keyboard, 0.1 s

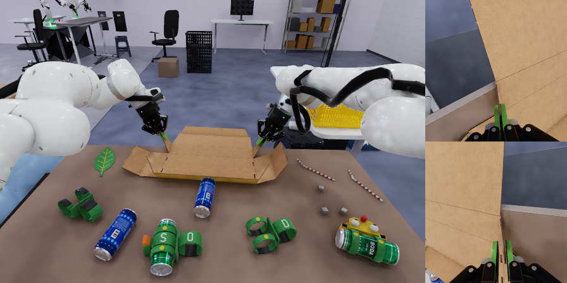R 211 541 840, -47 88 -9, 88 46 -5, 14. L -201 539 875, 46 88 -10, 88 -47 -11, 4. Camera 595, 1 54 84, 100 -1 0

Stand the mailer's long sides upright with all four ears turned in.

R> r2 s2 i1 q1 x1 L> a1 r2 s2 i3 x4
